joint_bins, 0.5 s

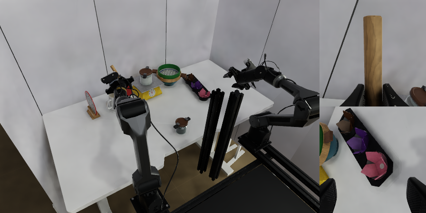R joints -14 43 -31 18 33 37, 244 -330 179, 77 -1 -64, -56 -48 -67, 65. L joints -10 99 -60 19 -33 -39, 508 177 222, 93 -35 -9, -29 -86 41, 15. Camera -393 497 848, 64 -40 -66, -53 -85 0

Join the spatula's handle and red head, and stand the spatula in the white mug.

128 129 128 129 128 127 165 131 146 108 103 124 171 24
